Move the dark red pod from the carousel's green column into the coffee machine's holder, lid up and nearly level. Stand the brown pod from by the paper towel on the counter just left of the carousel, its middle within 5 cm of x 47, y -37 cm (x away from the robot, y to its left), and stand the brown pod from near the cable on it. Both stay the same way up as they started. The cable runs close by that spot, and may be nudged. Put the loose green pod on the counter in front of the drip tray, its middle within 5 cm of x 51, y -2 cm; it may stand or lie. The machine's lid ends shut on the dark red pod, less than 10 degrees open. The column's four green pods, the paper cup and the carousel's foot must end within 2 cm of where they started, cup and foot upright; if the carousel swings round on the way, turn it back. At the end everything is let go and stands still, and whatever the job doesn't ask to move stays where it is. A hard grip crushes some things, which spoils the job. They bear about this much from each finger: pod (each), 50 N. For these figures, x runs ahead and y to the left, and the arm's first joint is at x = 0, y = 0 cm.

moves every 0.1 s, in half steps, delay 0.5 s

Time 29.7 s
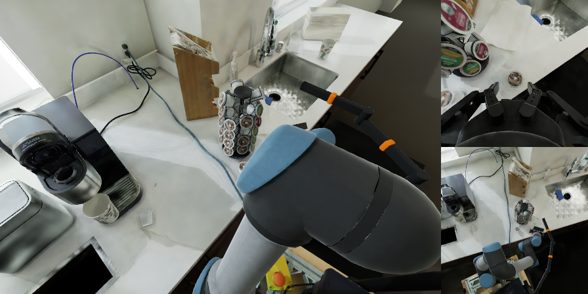C554 R568685382487587548597500525068

R497510512
R498510511
R499508509
R498508508
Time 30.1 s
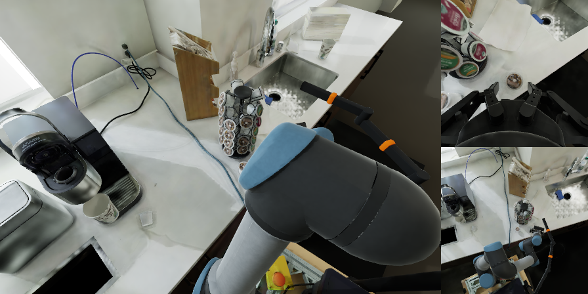C554 R568687384487587548597500525068

R499506506
R497506505
R497506505
R497506505
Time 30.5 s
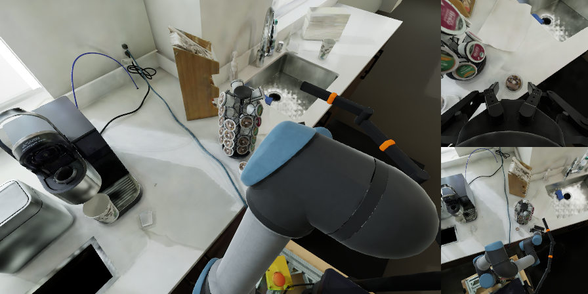C554 R568688385487587548597500525068

R497508505
R497508505
R497508505
R497508505
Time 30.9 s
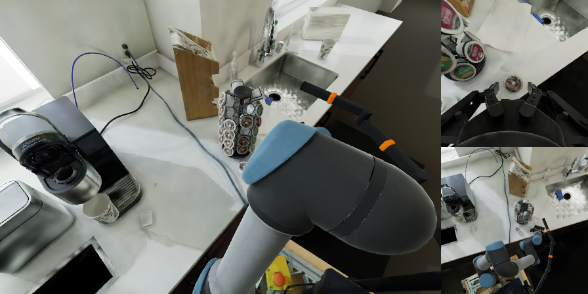C554 R568689386487587548597500525068

R499506506
R499506506
R497506505
R497504505
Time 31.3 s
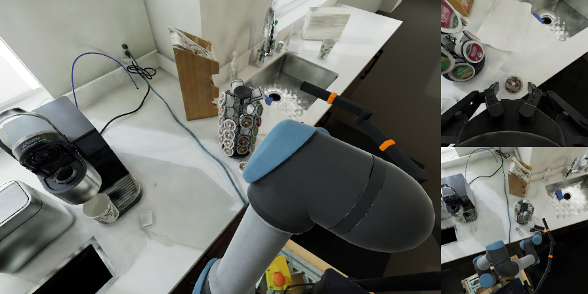C554 R568690387487587548597500525068

R498502503
hold
hold
hold
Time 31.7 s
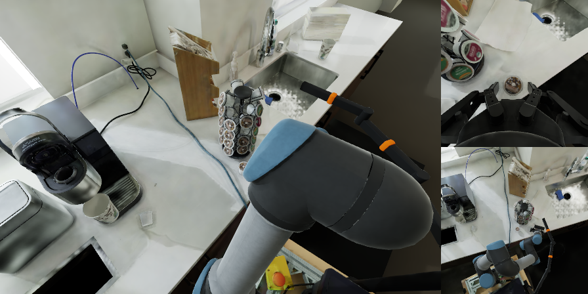C554 R568691387487587548597500525068

R497500501500500500460
R497500501500500500460
R499500502500500500460
R500500500
R500500500500500500460
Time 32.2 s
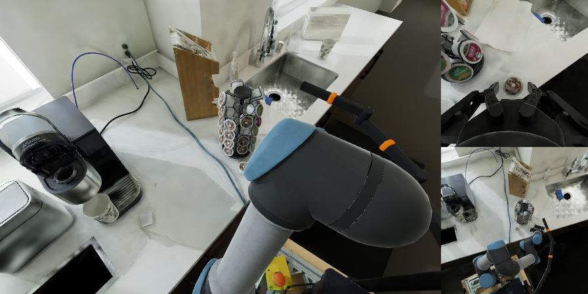C554 R568691387487587548597500525068

R501502498500500500460
R501502498500500500460
R501502498500500500460
hold
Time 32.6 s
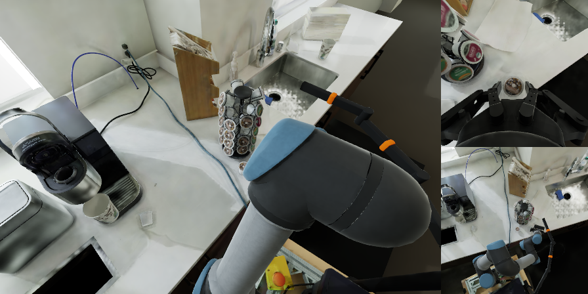C554 R567691388487587549597500525047

hold
hold
hold
R498480496
